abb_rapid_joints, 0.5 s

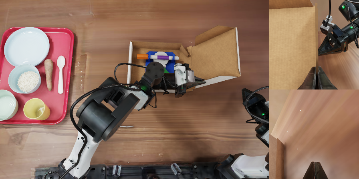R joints -47 92 16 31 -51 23, 280 -367 57, 87 19 -46, -29 -55 -78, 0. L joints -43 130 60 67 50 5, 298 -185 136, -3 -100 -2, -100 3 -4, 2. Camera 45 44 905, 29 0 -96, -2 -100 -1
T_ROB_R: MoveAbsJ [-47.0,92.2,16.3,30.7,-51.0,23.2], vmax, fine, tool0;
T_ROB_R: g_MoveTo 0.0;
T_ROB_L: MoveAbsJ [-43.2,129.9,59.9,66.7,50.4,4.8], vmax, fine, tool0;
T_ROB_L: g_MoveTo 2.5;

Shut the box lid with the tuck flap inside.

T_ROB_R: MoveAbsJ [-43.5,94.2,18.7,27.3,-54.4,17.7], vmax, fine, tool0;
T_ROB_L: MoveAbsJ [-42.9,129.5,59.8,68.4,51.6,1.5], vmax, fine, tool0;
T_ROB_L: g_MoveTo 0.0;
